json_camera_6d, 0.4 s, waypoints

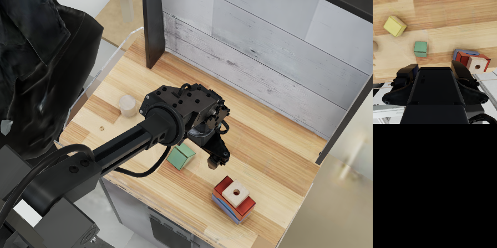R 16 37 803, 0 39 92, 78 58 -24, 51. Camera 855, 0 -40 -92
{"arm": {"position": [0.016, 0.037, 0.803], "rotation": [0.629, -0.714, 0.308, 0.777, 0.580, -0.244], "gripper": 0.051}}

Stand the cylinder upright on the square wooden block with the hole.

{"arm": {"position": [-0.100, -0.040, 0.884], "rotation": [0.295, -0.876, 0.382, 0.956, 0.273, -0.112], "gripper": 0.052}}
